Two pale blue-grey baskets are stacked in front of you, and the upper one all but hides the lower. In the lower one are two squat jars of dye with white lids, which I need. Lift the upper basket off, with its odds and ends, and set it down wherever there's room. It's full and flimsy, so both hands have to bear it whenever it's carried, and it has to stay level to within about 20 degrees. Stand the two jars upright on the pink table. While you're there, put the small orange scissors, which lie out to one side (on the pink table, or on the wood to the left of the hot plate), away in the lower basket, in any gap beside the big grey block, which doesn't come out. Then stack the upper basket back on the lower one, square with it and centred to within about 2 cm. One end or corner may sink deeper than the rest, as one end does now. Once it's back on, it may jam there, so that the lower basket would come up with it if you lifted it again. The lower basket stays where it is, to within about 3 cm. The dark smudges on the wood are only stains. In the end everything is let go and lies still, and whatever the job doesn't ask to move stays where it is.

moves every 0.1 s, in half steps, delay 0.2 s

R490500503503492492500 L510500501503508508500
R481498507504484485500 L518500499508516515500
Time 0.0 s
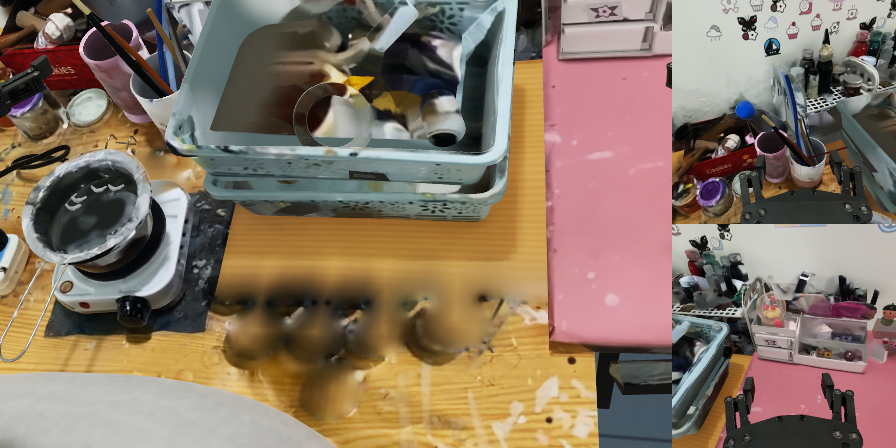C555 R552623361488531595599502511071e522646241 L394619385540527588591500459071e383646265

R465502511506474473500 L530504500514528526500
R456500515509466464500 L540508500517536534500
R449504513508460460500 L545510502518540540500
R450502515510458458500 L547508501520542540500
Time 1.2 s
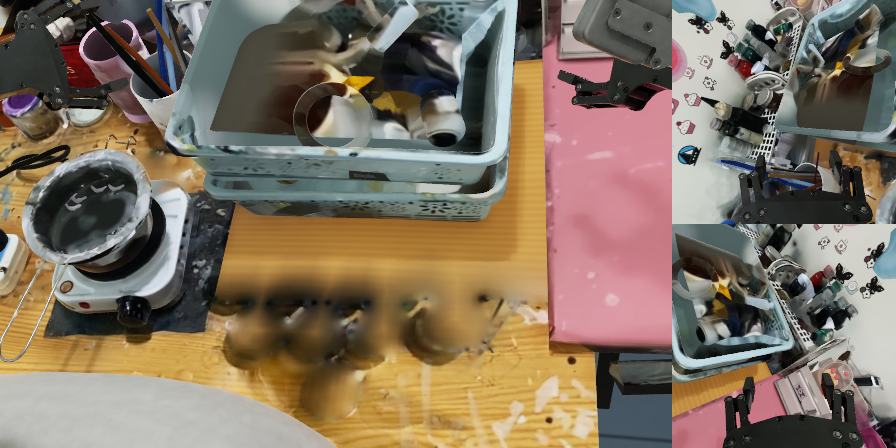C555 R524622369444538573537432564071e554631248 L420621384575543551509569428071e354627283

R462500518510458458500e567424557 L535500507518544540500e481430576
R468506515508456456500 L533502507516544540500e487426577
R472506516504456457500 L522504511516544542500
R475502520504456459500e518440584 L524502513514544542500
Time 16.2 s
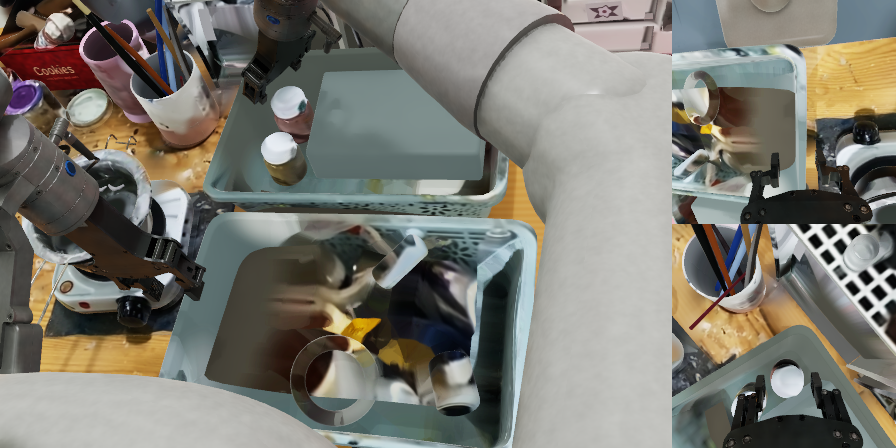C555 R448656400466589530566500575049e519593317 L430649331520598497404521517040e347560309

R498522500
R498544500
R500554500
R502550498
R502530500500500498479
R502512500500500498479
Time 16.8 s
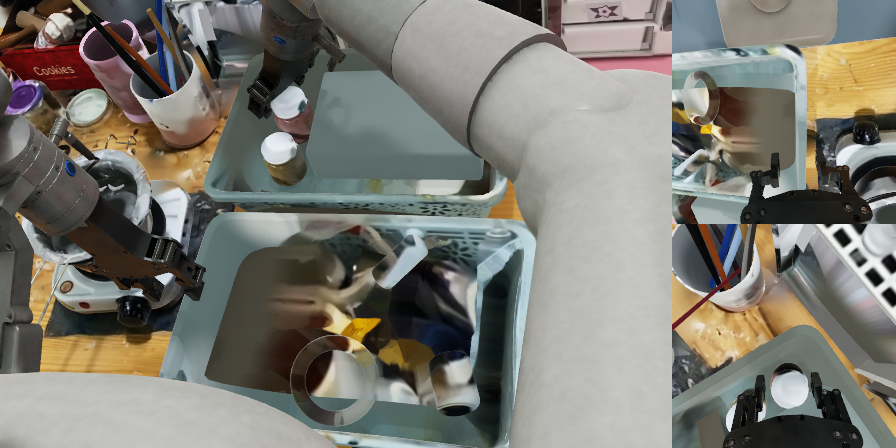C555 R448664401465589530566500575049e518596317 L430649331520598497404521517040e347560309

R500502500500500500485
R502500500500500500489
R502500502500500500489
R502500502500500500489
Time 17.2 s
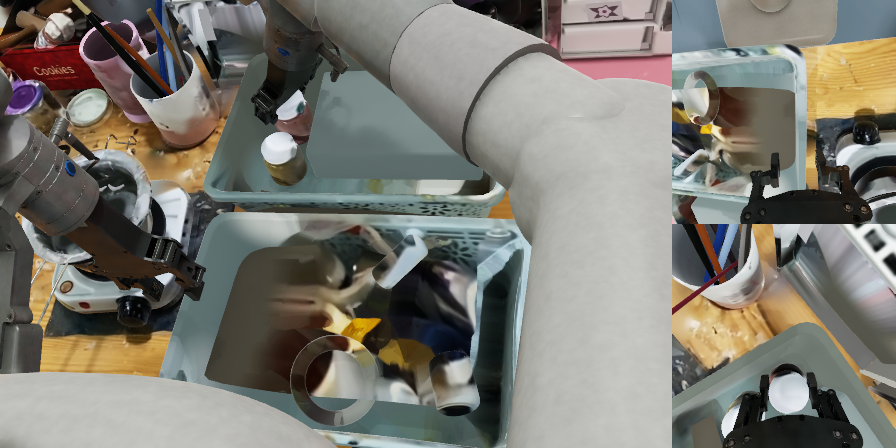C555 R448666400466589530566500575039e517597316 L430649331520598497404521517040e347560309

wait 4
R500474500
R500448500
R496404503
R498380502
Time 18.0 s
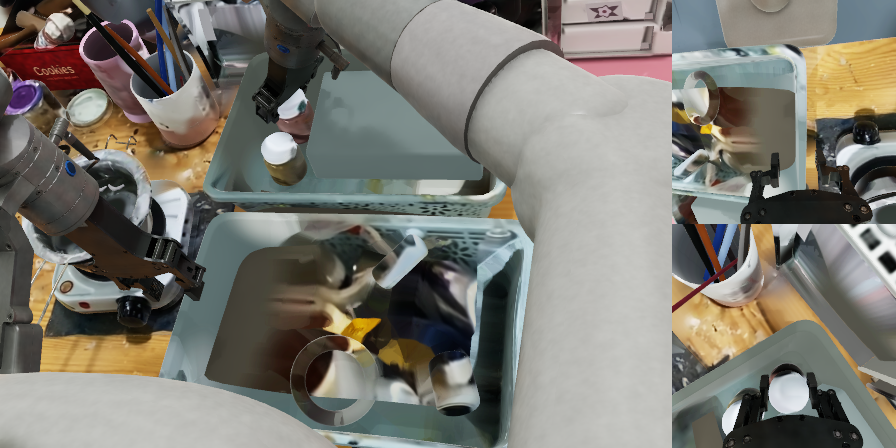C555 R448662400467589530566500575039e519594317 L430649331520598497404521517040e347560309

R526396498504496501490
R553426492502494502490
R605468483500494500490e600458479
R630486477502492500490e616460465
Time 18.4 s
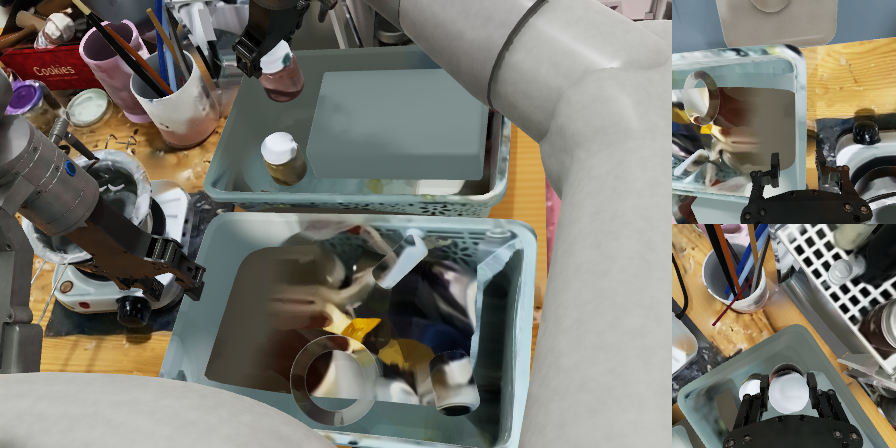C555 R453643399465589529564500576039e527587316 L430649331520598497404521517040e347560309

R654500476502494498490
R652500474500492500490
R650500472500492500490
R652500474500492498490
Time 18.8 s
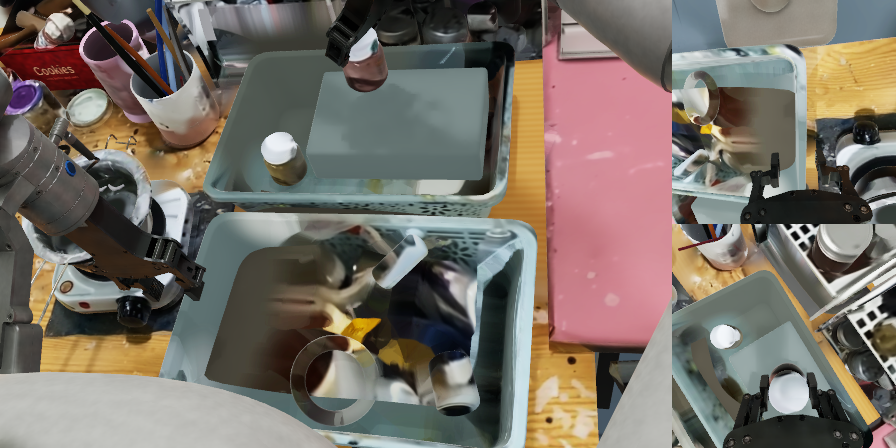C555 R481642394463589527559500580039e548580308 L430649331520598497404521517040e347560309

R650500472500492498490
R650498474500492500490
R650498472500492500490
R652500474500494500490e541504450
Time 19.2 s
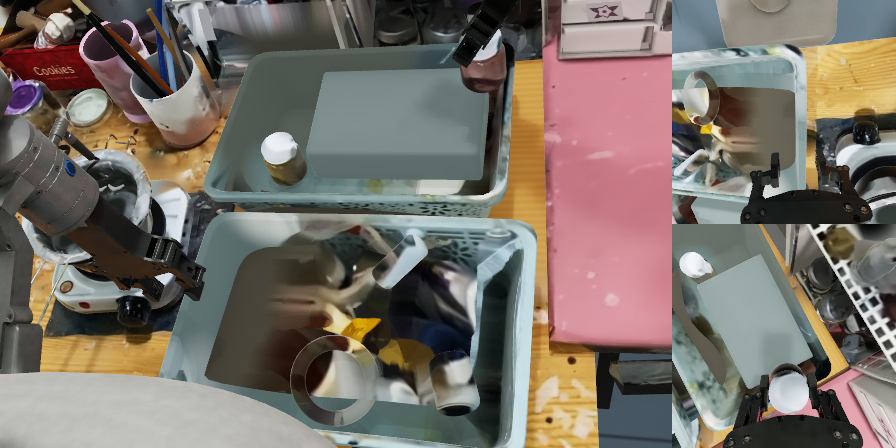C555 R511642388461589524553500585039e562575297 L430649331520598497404521517040e347560309

R648504474500494500490e532510457
R642508475500494502490
R605536483
R569566488500500500490
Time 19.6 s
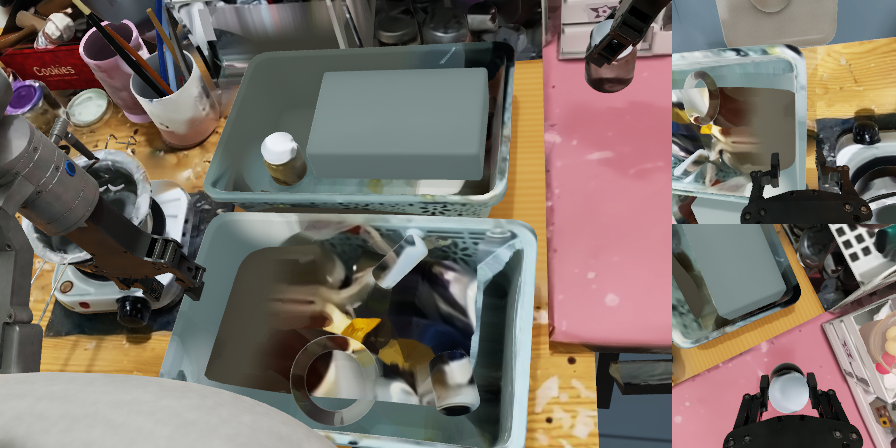C555 R540643383460589522547500588039e569576289 L430649331520598497404521517040e347560309

R527578490
R509574495
R496552499
R496534499
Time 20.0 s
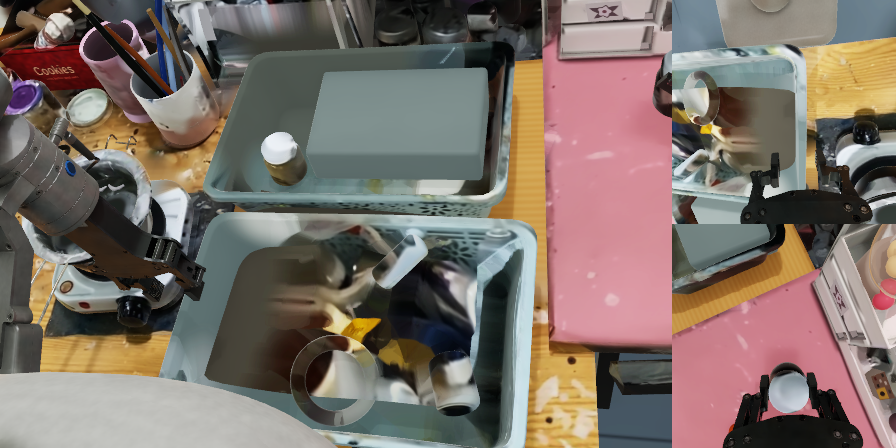C555 R549656382460589522547499588039e569579288 L430649331520598497404521517040e347560309

R496514501
R496504501
hold
R496500501
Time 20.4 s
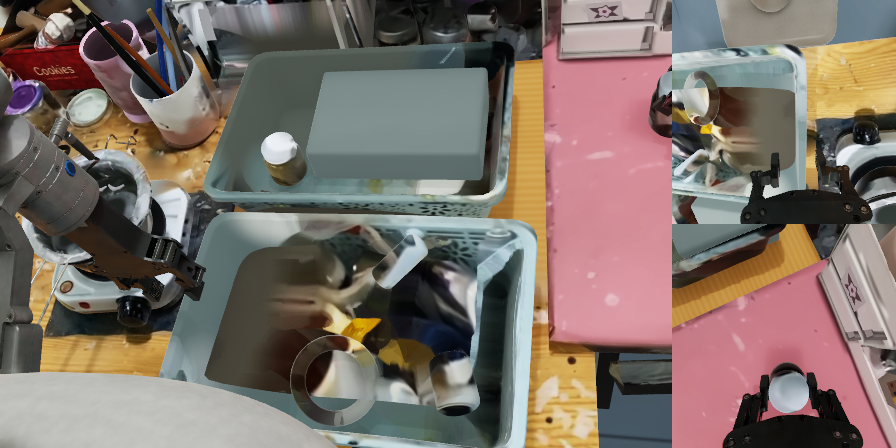C555 R550660381460589522547500588039e569582289 L430649331520598497404521517040e347560309

R496500501
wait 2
R498500500500500500516
R498500500500500500516
R498500500500500500513
hold
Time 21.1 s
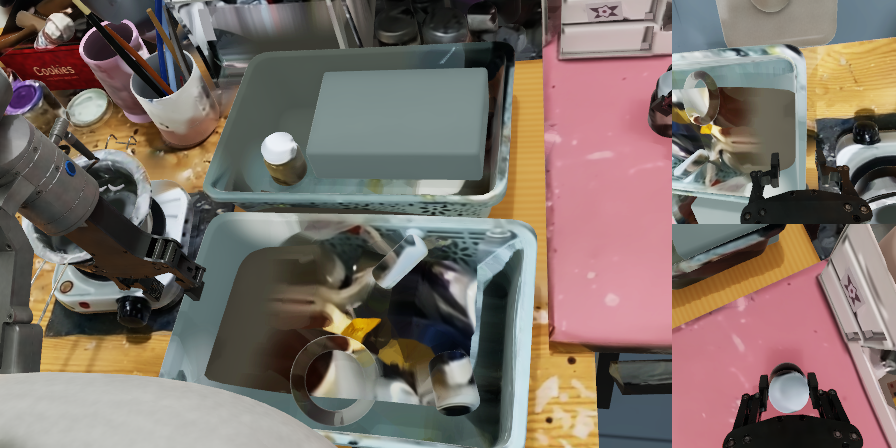C555 R549660381460589522547500588051e569582289 L430649331520598497404521517040e347560309

hold
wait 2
R500476500
R500454500
R490430503
